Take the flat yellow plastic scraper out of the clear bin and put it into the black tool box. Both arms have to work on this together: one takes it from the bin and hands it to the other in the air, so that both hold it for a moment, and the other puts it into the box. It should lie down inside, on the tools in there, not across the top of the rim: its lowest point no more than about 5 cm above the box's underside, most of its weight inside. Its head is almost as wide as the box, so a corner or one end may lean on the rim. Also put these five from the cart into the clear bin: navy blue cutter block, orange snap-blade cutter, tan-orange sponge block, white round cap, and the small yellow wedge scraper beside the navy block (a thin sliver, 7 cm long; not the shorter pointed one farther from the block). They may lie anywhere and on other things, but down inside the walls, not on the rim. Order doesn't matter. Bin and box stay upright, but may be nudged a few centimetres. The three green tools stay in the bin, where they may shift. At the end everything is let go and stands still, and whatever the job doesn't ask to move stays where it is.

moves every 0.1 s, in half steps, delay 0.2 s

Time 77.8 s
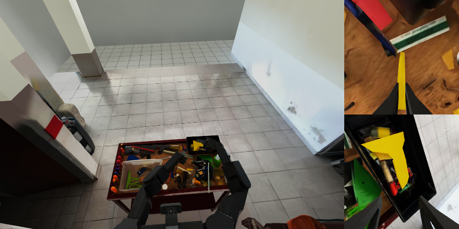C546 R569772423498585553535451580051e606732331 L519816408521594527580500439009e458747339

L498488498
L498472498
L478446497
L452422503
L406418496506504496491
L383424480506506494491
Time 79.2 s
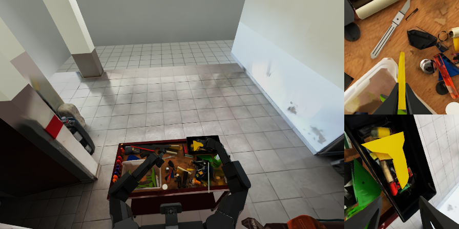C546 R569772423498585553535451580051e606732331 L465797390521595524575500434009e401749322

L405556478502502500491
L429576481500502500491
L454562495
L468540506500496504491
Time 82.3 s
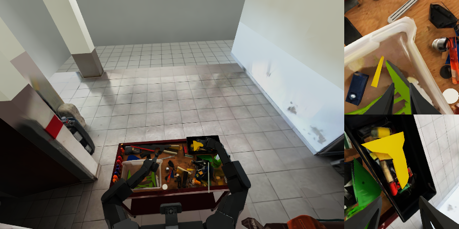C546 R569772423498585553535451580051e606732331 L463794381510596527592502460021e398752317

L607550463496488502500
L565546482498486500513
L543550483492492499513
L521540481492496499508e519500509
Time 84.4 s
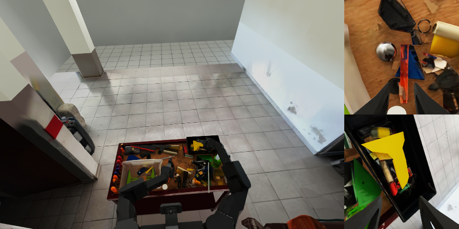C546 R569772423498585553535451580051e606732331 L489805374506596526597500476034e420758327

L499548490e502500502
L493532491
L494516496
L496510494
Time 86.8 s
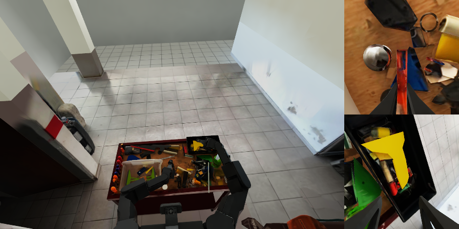C546 R569772423498585553535451580051e606732331 L490811373506598521597499476013e420756328

L424410503508500501490e417418513
L386446494508500505490
L377474488
L381510478
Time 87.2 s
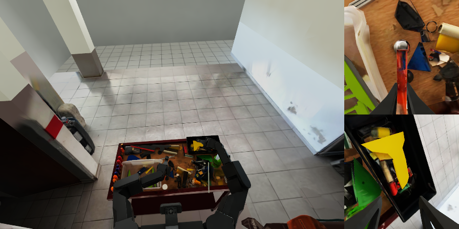C546 R569772423498585553535451580051e606732331 L476794374505597525597501477013e408746328

L389526481e410482436
L425558481498498498490e447502452
L451576491
L479574485
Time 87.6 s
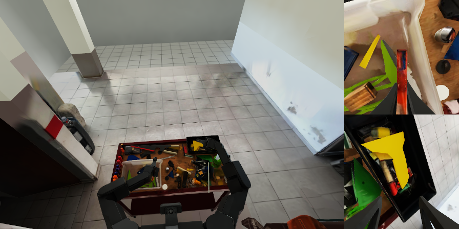C546 R569772423498585553535451580051e606732331 L455798372506596527597500478013e393743319

L487550491496496502490
L496518500
L500506500
hold
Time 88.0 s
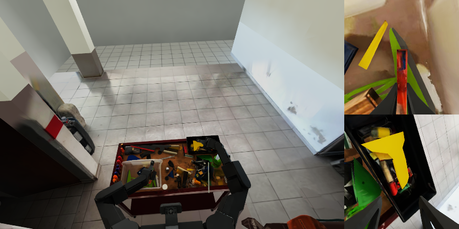C546 R569772423498585553535451580051e606732331 L452809370506597525598500478013e390746315

L504502502
hold
hold
L506500500
L506500498
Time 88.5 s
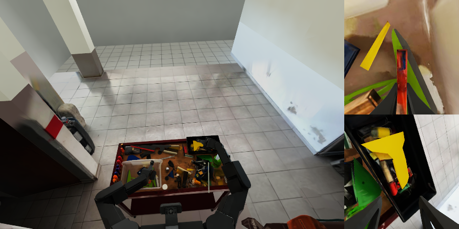C546 R569772423498585553535451580051e606732331 L452809371505597525598500479013e390746315

hold
hold
hold
L502492500500500500516
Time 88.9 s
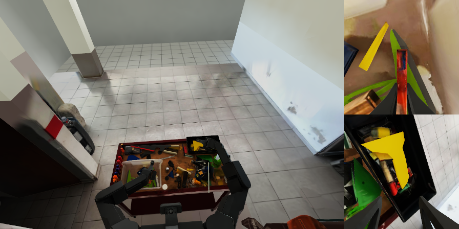C546 R569772423498585553535451580051e606732331 L452809371506597525598500478013e391746315

L502486498500500500516
L513444493498498500513
L527406486496498500500
L572402475498502500500
L601430455494500500500
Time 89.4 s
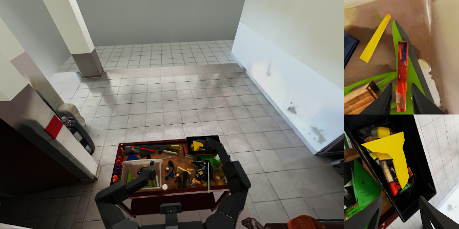C546 R569772423498585553535451580051e606732331 L453803367504598519598500483027e393745318

L635476425486504499500
L634492421488502499500e611488580
L598522442490500501500e592498556
L564542466492502503500
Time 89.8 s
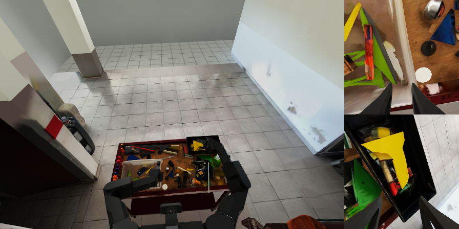C546 R569772423498585553535451580051e606732331 L474797355502599510599499490027e405743328

L523558483492496503523
L499568488490494505523
L490538497494496504513e502508496
L494512504e502492504
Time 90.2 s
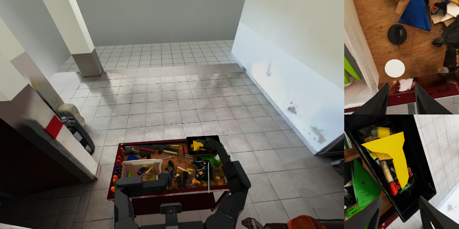C546 R569772423498585553535451580051e606732331 L483805351501600506599500489048e416746333

L496496506
L497492512
L497494508
L497494508
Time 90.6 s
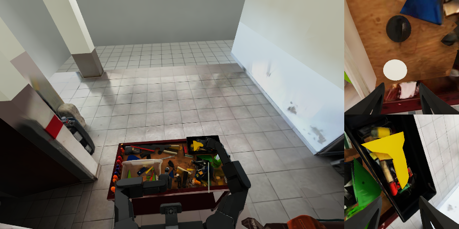C546 R569772423498585553535451580051e606732331 L483808349501600503599499489049e416747332

L498496506
L498498504
hold
hold
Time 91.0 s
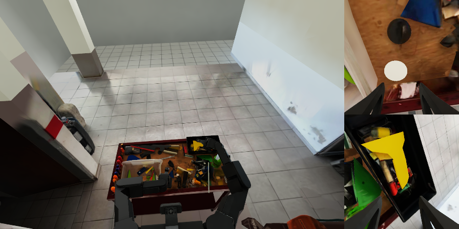C546 R569772423498585553535451580051e606732331 L483807350501600504599500489049e416747333

L500510504
L500520506
L494530506
L490536499
L486530495
L480520497e485502491
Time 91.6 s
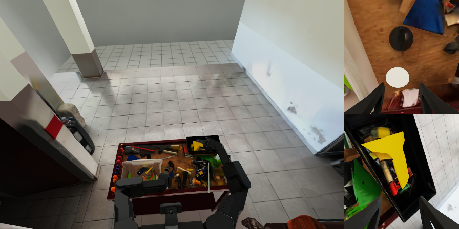C546 R569772423498585553535451580051e606732331 L482810352500600506599500488049e416748332

L484518499e488500495
L480520495
L480524497
L480526497
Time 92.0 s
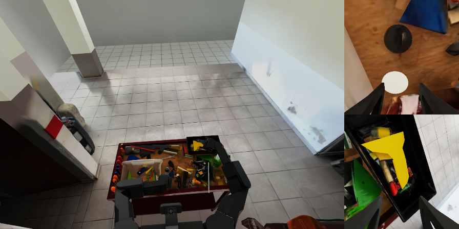C546 R569772423498585553535451580051e606732331 L483813353502600507599499488049e416750331

L483524491496494502500
L483518489496494502500
L485512491
L486510493
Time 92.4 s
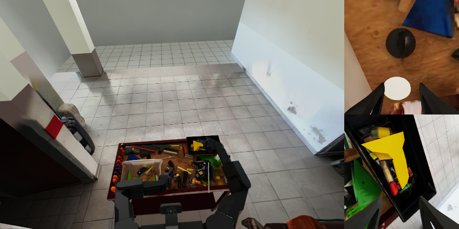C546 R569772423498585553535451580051e606732331 L482815353501600507599500488049e416750330

L486508493
L486508493
L486508493
L490506495
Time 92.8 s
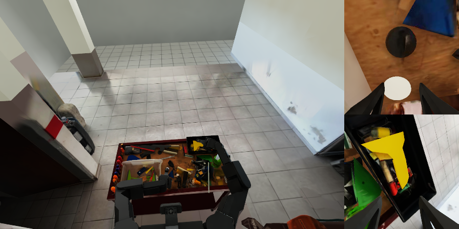C546 R569772423498585553535451580051e606732331 L482815353501600507599500488049e416751330

L496504496
L496504496
L496504498
L496502498
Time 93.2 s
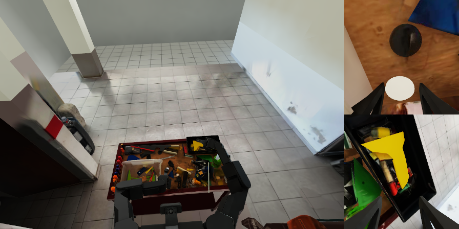C546 R569772423498585553535451580051e606732331 L481816352501600506599500489049e415751330

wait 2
L498500500500500500478
L500500500500500500478
L504500500500502500488
L510498499500504498493
L508498501500502500493
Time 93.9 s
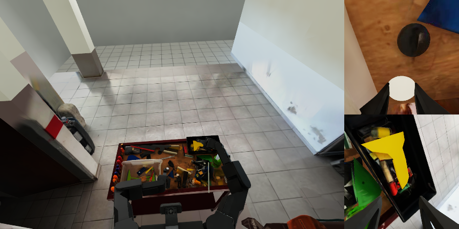C546 R569772423498585553535451580051e606732331 L479816352500600505600500491034e414751329

L506498500500502500493
L506498500
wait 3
L502488500
L504474500
L504438502
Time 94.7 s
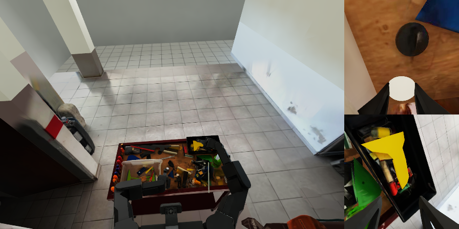C546 R569772423498585553535451580051e606732331 L479816352500600505600500490034e414749330

L505402508502506496490
L494386528506512494490
L473396538506512496490
L430438563504508498490
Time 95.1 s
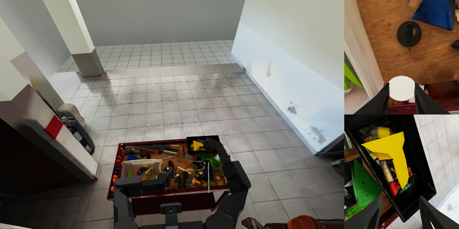C546 R569772423498585553535451580051e606732331 L480802353500600503599500487034e412741333

L410466586504510498490e423428483
L391488601504502500490e429436479
L382490616510500505490
L393520601504500502490
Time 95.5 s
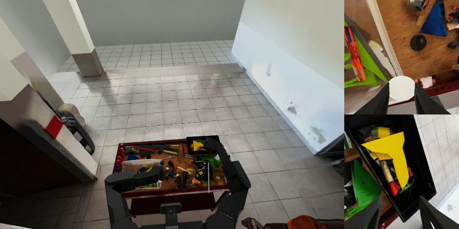C546 R569772423498585553535451580051e606732331 L467796365502600502597499475034e403730333

L402544592502500502490
L417560577502496502490
L428568559502496502490
L456560527
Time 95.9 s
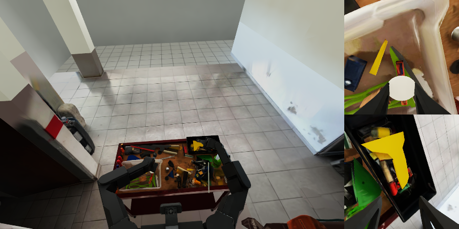C546 R569772423498585553535451580051e606732331 L450802383502600506595500470034e397726331

L477540511498494502490
L504514504
L514504503
L516500501
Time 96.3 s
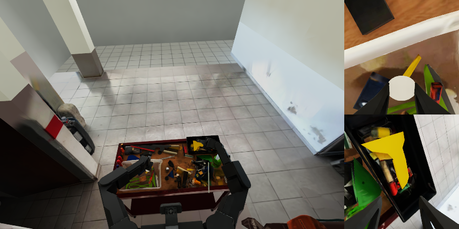C546 R569772423498585553535451580051e606732331 L443810386501600505596501473034e397729330

L514500501
L512500501
L512500501
L510500501
L506498500
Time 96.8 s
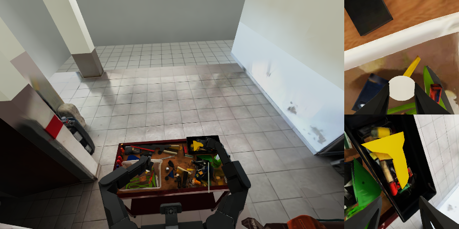C546 R569772423498585553535451580051e606732331 L443811386501600504596500473034e398729330

L504498500
hold
hold
L502494500502500500514
L502492500502500500514
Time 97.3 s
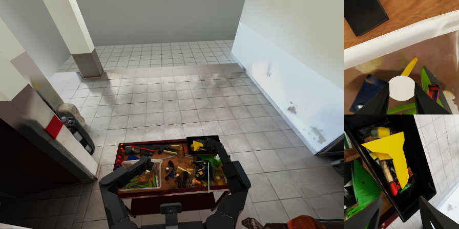C546 R569772423498585553535451580051e606732331 L444811386501600504596500472034e398729330

L498458500500502500511
L494426502
L477392509
L449374511506498498500
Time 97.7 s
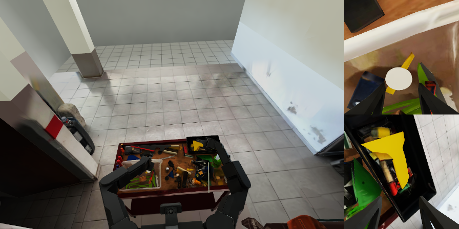C546 R569772423498585553535451580051e606732331 L446807384501600502595500470047e396726330

L442402504506496498500
L456434501
L482468497
L492484497
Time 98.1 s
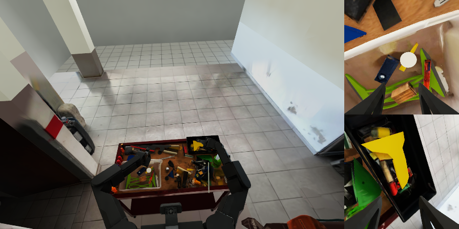C546 R569772423498585553535451580051e606732331 L438789386501600505596500471047e391718327

L490486499
L490486499
L490486501
L488486501
L488490501
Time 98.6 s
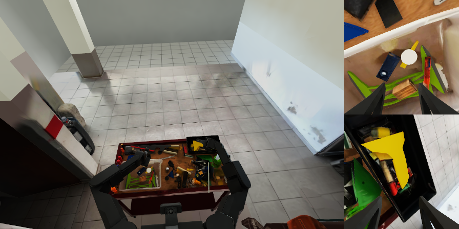C546 R569772423498585553535451580051e606732331 L439789385502600505596500471047e389717327

L492496499
hold
hold
hold
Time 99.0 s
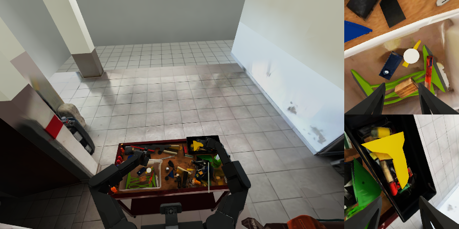C546 R569772423498585553535451580051e606732331 L437788386501600505596500472047e389716326

hold
hold
hold
hold
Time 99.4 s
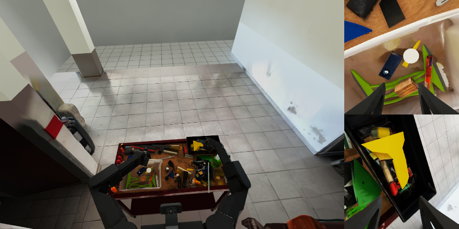C546 R569772423498585553535451580051e606732331 L437788385501600505596500471047e389716326

hold
hold
hold
hold
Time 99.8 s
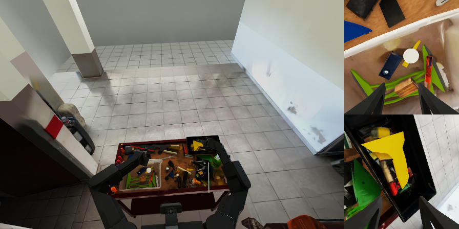C546 R569772423498585553535451580051e606732331 L437787386501600505596500471047e389716326

hold
hold
hold
hold
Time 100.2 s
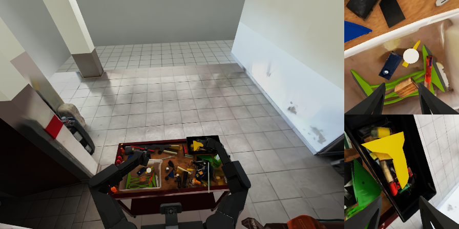C546 R569772423498585553535451580051e606732331 L437787386501600505596500471047e389716326

done
